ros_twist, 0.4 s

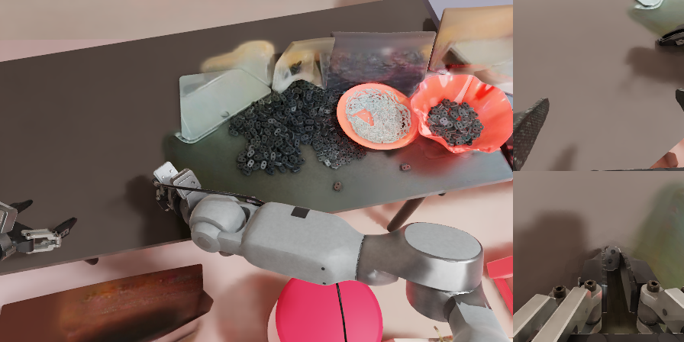R 557 260 10, 56 51 -65, 68 -74 0, 15. L 438 437 122, 72 -27 -64, -35 -94 0, 99. Camera 159 3 855, 45 4 -89, 2 -100 -4

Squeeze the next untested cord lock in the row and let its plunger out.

right_twist: {linear: {x: 0.000, y: 0.000, z: 0.000}, angular: {x: 0.00, y: 0.00, z: 0.00}}
right_gripper: {position: 0.028}
left_twist: {linear: {x: 0.000, y: 0.000, z: 0.000}, angular: {x: 0.00, y: 0.00, z: 0.00}}
left_gripper: {position: 0.100}
